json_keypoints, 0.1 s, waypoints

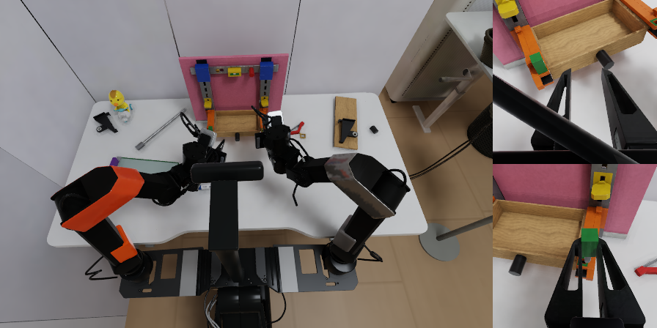R 362 -113 162, 95 13 -27, 14 -99 0, 12. L 316 42 148, 88 -37 -30, -41 -91 -9, 27. Camera -147 -32 806, 49 -1 -87, -5 -100 -1
{"right": {"points": [247.3, -129.0, 193.6, 359.6, -96.9, 161.5, 364.1, -129.0, 161.5]}, "left": {"points": [210.3, 85.6, 183.9, 306.6, 20.5, 145.9, 325.6, 62.8, 150.3]}}

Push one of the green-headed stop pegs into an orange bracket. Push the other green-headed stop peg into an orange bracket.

{"right": {"points": [257.9, -110.7, 191.2, 373.6, -98.1, 160.5, 374.1, -118.1, 160.5]}, "left": {"points": [204.6, 89.0, 192.1, 296.8, 17.7, 154.9, 318.9, 59.7, 159.7]}}
